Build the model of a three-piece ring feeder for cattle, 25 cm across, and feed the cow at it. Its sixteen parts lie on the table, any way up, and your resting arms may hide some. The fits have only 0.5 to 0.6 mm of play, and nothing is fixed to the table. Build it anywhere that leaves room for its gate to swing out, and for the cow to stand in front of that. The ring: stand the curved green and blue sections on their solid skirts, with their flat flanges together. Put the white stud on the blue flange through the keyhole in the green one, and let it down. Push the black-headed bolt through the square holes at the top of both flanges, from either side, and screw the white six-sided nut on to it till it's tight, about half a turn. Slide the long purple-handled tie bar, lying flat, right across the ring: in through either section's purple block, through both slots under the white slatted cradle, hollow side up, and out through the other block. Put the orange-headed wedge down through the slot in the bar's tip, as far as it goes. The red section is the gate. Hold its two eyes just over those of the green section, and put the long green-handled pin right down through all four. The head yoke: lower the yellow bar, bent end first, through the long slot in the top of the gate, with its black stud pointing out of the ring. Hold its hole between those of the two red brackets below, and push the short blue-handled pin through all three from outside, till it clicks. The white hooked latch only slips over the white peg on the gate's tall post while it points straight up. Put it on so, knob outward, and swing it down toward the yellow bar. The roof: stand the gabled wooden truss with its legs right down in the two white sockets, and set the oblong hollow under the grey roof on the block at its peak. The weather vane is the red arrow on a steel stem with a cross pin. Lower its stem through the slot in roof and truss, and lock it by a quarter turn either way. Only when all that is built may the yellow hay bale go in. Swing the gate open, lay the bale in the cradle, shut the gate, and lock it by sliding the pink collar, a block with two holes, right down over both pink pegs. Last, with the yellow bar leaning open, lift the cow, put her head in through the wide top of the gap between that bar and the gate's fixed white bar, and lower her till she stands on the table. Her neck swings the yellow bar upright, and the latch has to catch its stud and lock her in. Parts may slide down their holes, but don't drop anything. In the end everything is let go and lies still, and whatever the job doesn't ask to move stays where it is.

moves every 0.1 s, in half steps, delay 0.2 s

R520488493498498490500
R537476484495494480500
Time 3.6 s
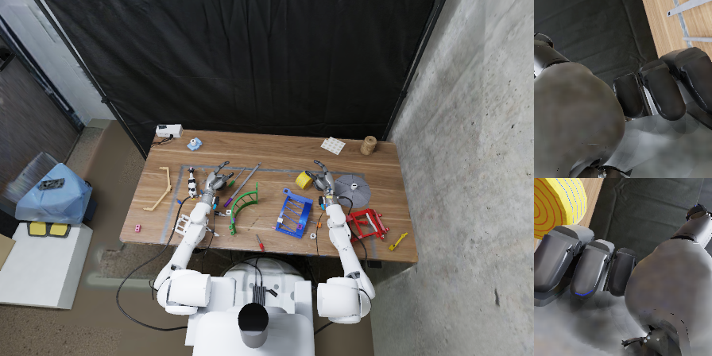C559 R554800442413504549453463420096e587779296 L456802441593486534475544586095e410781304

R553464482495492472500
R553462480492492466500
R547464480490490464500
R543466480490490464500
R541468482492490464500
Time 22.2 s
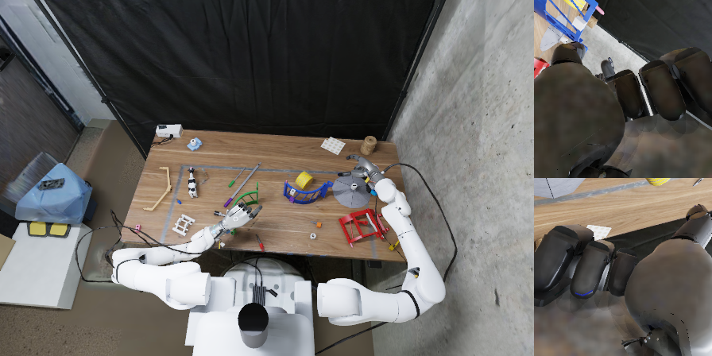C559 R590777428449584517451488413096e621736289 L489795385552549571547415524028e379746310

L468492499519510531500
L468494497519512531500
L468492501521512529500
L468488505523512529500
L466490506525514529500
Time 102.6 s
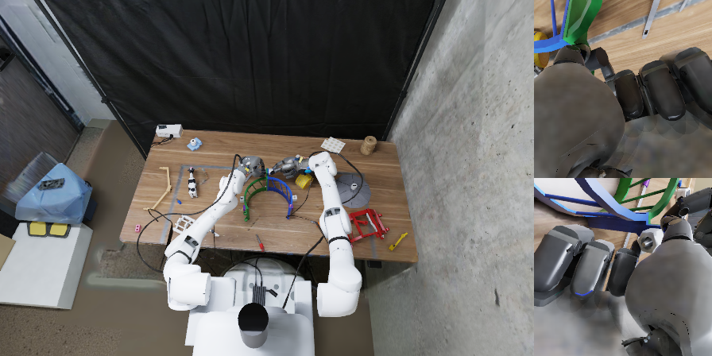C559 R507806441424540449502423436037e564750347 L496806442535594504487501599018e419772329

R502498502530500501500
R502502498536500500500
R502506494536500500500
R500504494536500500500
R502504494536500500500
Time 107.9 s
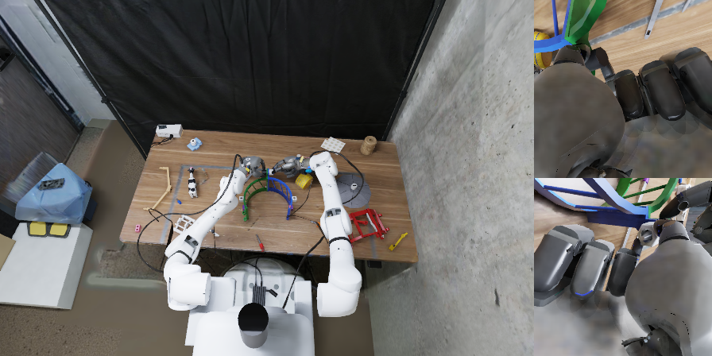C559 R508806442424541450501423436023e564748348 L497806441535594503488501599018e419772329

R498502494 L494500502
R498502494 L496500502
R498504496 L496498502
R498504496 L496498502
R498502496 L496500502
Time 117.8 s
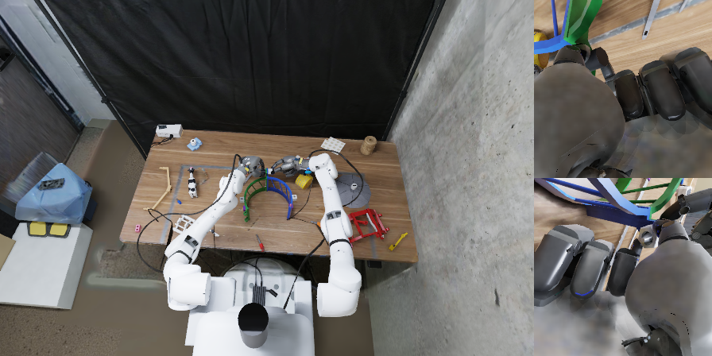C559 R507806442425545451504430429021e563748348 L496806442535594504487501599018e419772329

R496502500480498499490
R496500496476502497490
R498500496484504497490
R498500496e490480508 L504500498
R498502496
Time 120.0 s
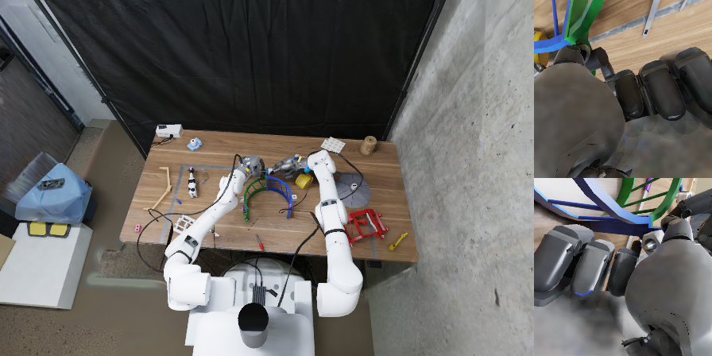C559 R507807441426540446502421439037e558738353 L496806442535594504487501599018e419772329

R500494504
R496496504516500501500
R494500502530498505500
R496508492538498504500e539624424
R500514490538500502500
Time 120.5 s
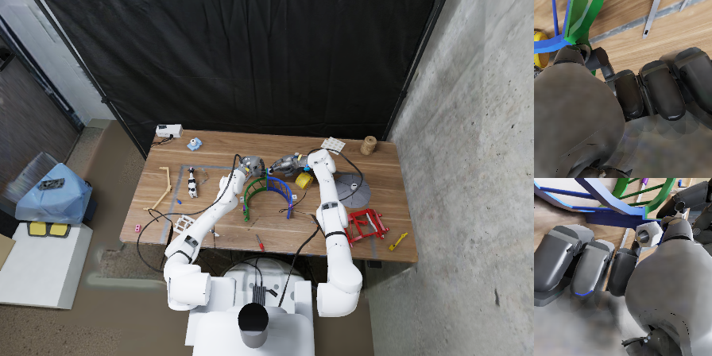C559 R506805443425544450503428431037e560745349 L496806442535594504487501599018e419772329

R502508492536498502500
R502506492536498502500
R504506496536500502500
R502508494536500502500
R504508494534502502500
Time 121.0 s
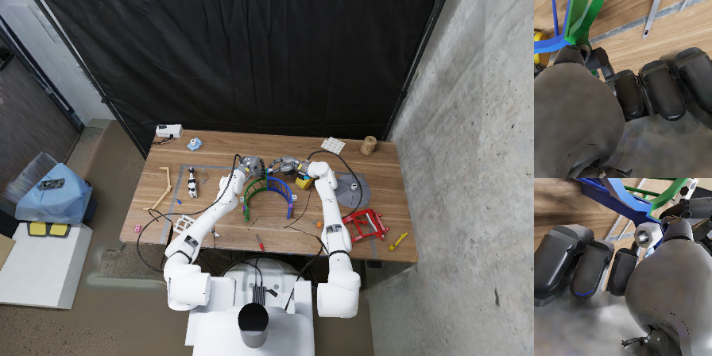C559 R505805443425557467505456411037e566764335 L496806442535594504487501599018e419772329

R504508496534502500500
R504508496536500500500
R504508496536500500500
R506512496534500500500
R504514494534500500500
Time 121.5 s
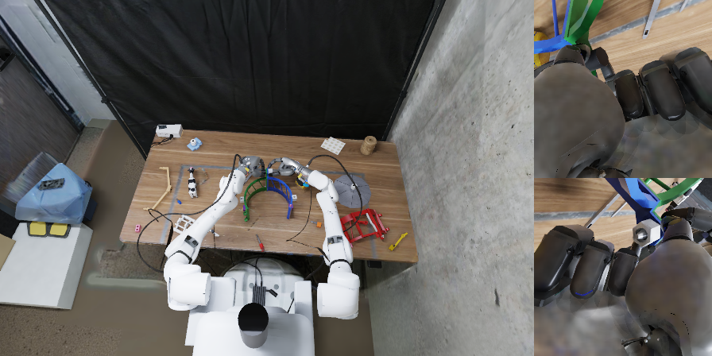C559 R505805443423563488505488401037e567770329 L496806442535594504487501599018e419772329

R502512494534500500500
R502510496534500500500
R502506500518498501461
R502506500502498500461
R500504500498500498480
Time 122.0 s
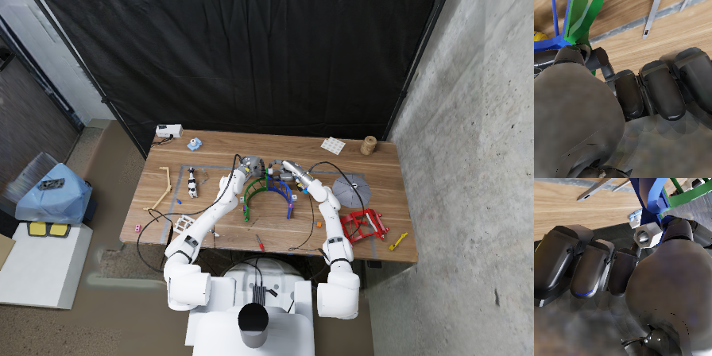C559 R506806442422563506505516401023e567769330 L496806441535594503488501599018e419772329

R500504500500500498480
R502504498500500500480
R502504498
R502504500
R502504500
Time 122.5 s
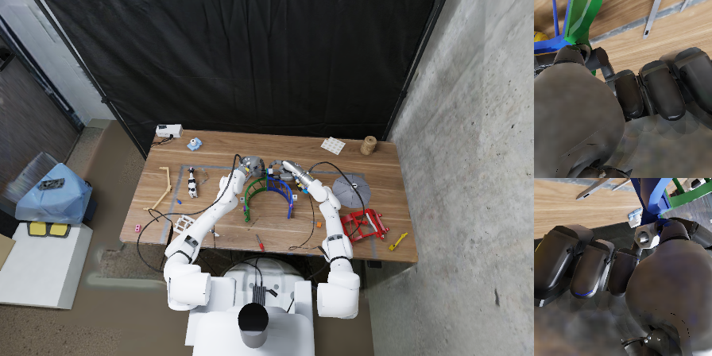C559 R505806442423563506505516401023e567768332 L496806442535594503487501599018e419772329

hold
hold
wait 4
R500502498484500499490
R500502498468500497490
R502502498462502498490
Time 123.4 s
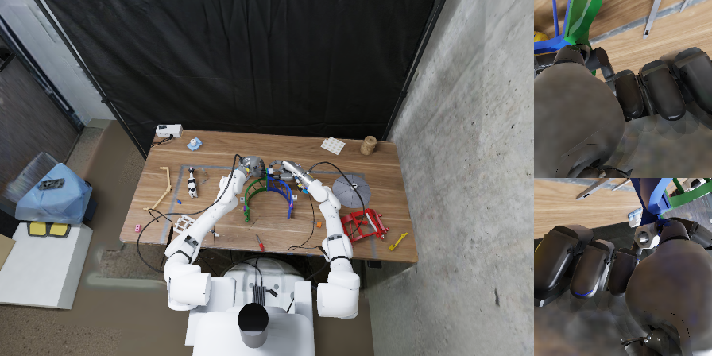C559 R505806442423563503506512401023e567768331 L496806442535594504487501599018e419772329

R502502496462502498490
R502502496476500499490
R500502498492500500490
hold
hold
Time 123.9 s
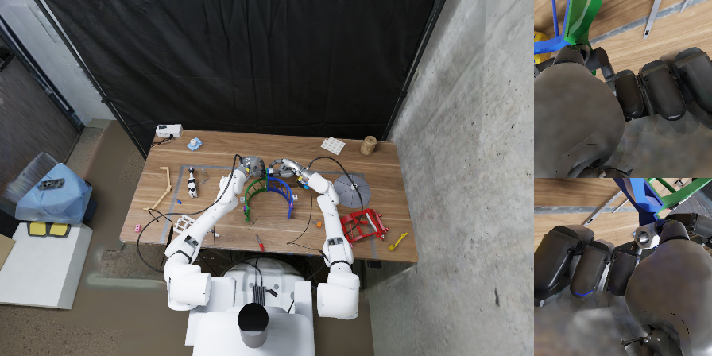C559 R506806442424564489505489401023e568771328 L496806442535594504487501599018e419772329

R502502498484498501490
R504502498470496499490
R504500498466498498490
R502500500466500498490 L496498502
R500500500480500499490 L496498502
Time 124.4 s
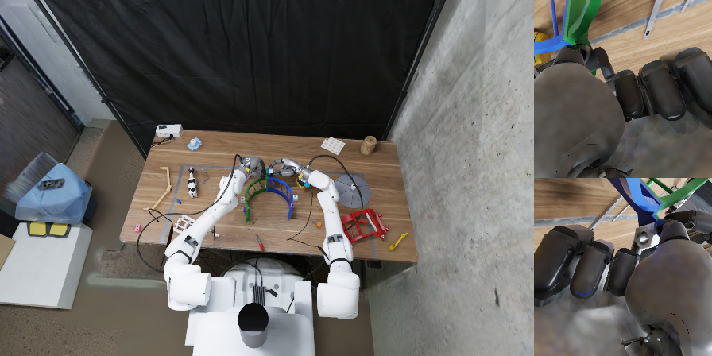C559 R506806442424561477507473404023e567769330 L496806441535594503488501599018e419772329

R500500500494500500490 L496498502
L496498502
L496498502
L496498502
L496498502
L498498502
L498498502
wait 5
R502500500512500499490
R502500502522500501490
R502502500516500501490
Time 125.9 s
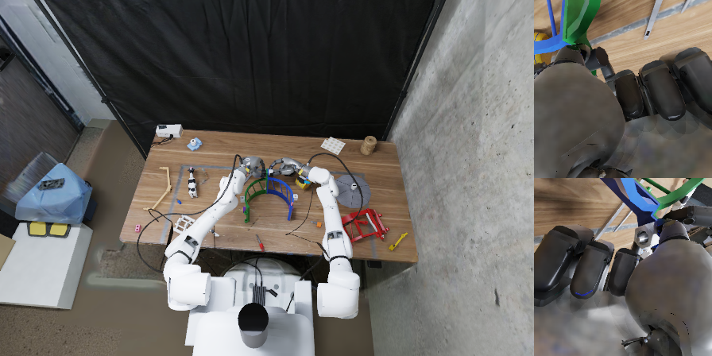C559 R506806442424560474506467406023e567767332 L496806441535594504488501599018e419772329

R502502498
R504502498
R504502498
hold
hold
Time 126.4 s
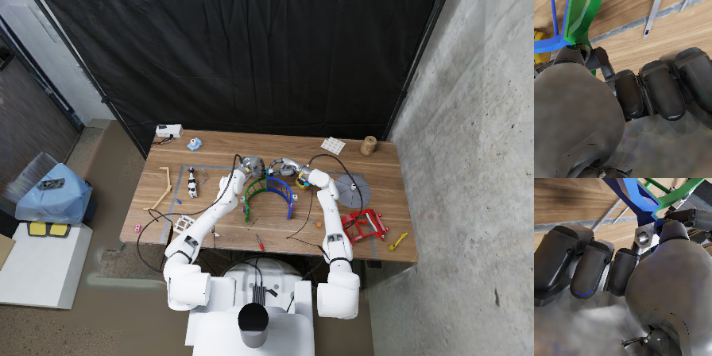C559 R506806442424561478507474404023e567769330 L496806441535594504488501599018e419772329

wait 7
R502502500500498498528 L500502500500500500528
R502502500500498498528 L500502500500500500528
R502502500500500498521 L500502500500502500521
R494490502502500500505 L514508489
R494492500 L512508489
R496496500 L510506492
R496498500 L508504494
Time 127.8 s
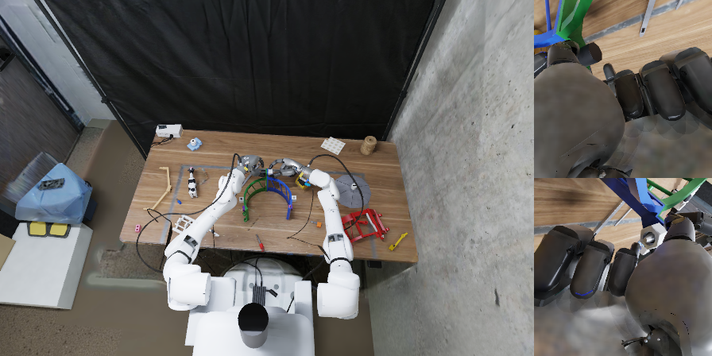C559 R507807442424562478506473404046e568769330 L495805443535594505487500599040e418772329

L506502496
L504502498
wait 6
R516486505
R535472510
R551458518
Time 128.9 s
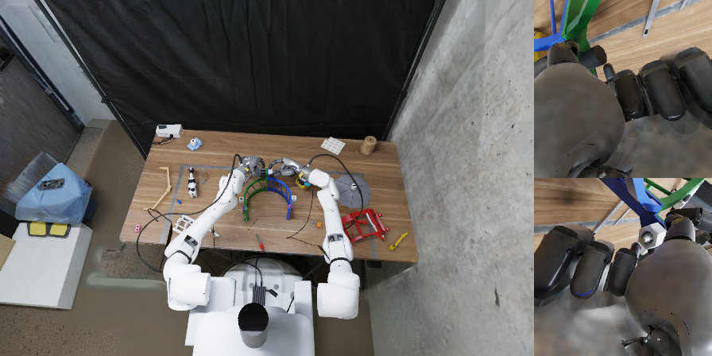C559 R506806442425562477507473404046e568768331 L496806442535594504488501599041e418772329

R557452521
R537470514
R518488507
R504500500
hold
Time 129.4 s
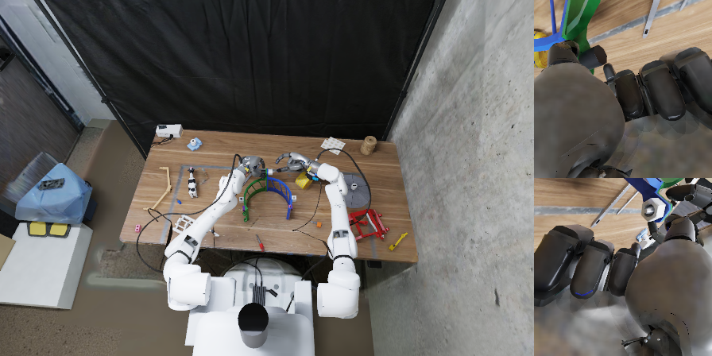C559 R515799445425562478506474404046e571765333 L496806442535594504488501599041e418772329

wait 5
R502500500500500500489
R500500500500500500489
R500500500500500500495
hold
hold
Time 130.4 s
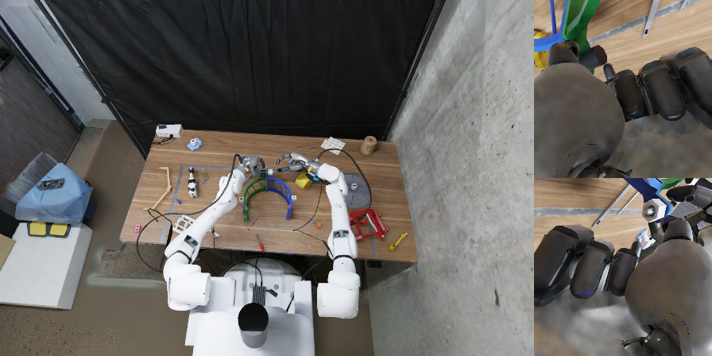C559 R516799445424562478506473404037e572766332 L496806442535594504488501599041e418772329

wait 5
R502500500e500500500
R504502500502504502500e504508492
R510504500506508502500e507518478
R516512495508512502500e512530461
R522514489510516502500e516536449
R525514483512518501500e519542435
R525510475512518501500e521544425
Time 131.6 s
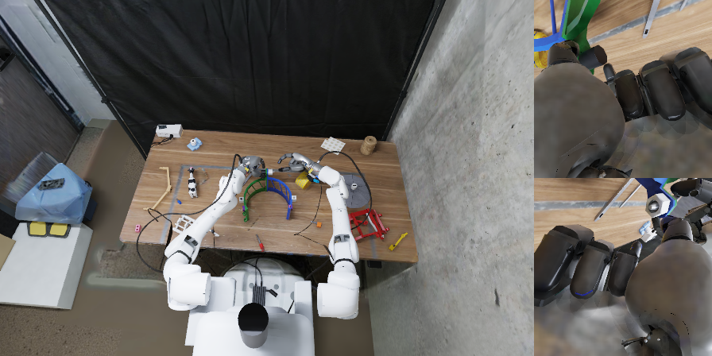C559 R519799445422561488499480402037e574770325 L496806442535594504488501599041e418772329

R524504465514520501500e522542415
R524494455516522503500e524542403
R519488441516520503500e525536395
R515482431516520503500e525528389
R509470424518518503500e527520387
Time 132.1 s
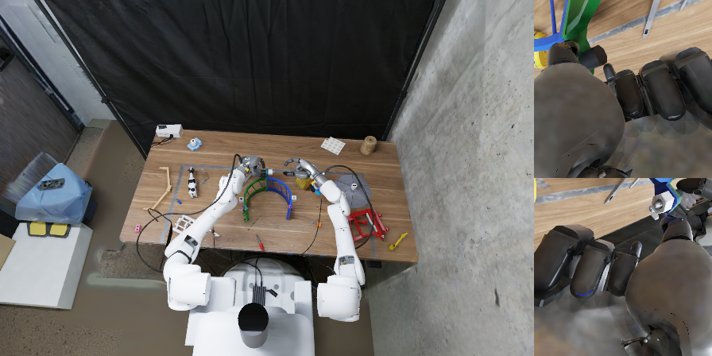C559 R525797438420559512480493402037e579779305 L496806442535594504488501599041e418772329

R500460412516516505500e527512385
R494450406516516507500e527502385
R485444401514514507500e525494389
R479440399512510507500e523486395
R477432399512510509500e524480401
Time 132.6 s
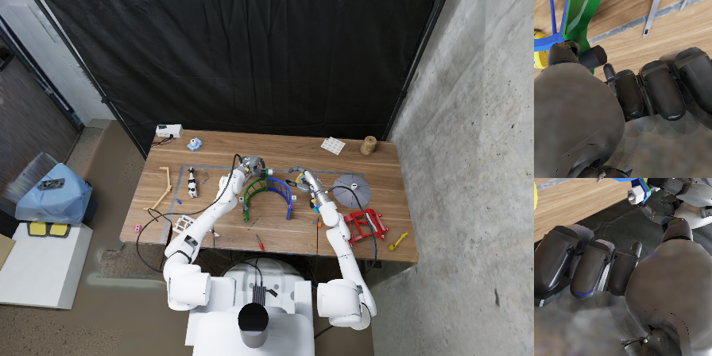C559 R526784419421551534465507407037e585781280 L496806442535594504488501599041e418772329

R478430403510508510500e522474409
R476434409508506510500e520472419
R480436419508506510500e517472431
R481444429506504510500e515472441
R483454441504504508500e512476453
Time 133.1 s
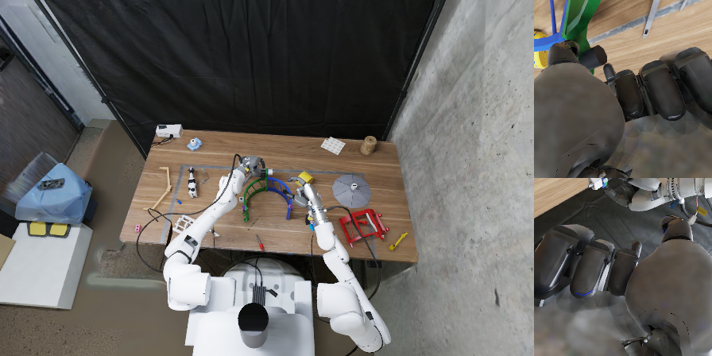C559 R521766397420540545456513411037e590777260 L496806442535594504488501599041e418772329

R488466456502502506500e508480466
R493480472e505488480
R499492488e504494490
R502500496
hold
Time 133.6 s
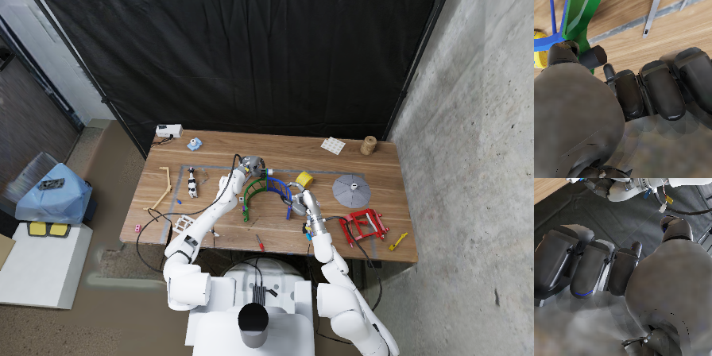C559 R519758388419536547455513412037e592773252 L496806442535594504488501599041e418771329

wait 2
L488472497
L478446495
L453446486502500506505
L439464475504500510505
L436482467503502512500
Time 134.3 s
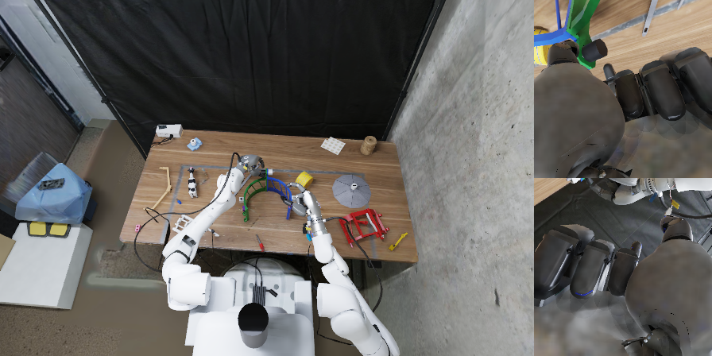C559 R519759388419536547454513412037e592772251 L493799440534594503489501599042e414770328

L438500459503504518500
L438508457505506522500
L442514455503508522500
L440518455503508526500
L438518455505508530500
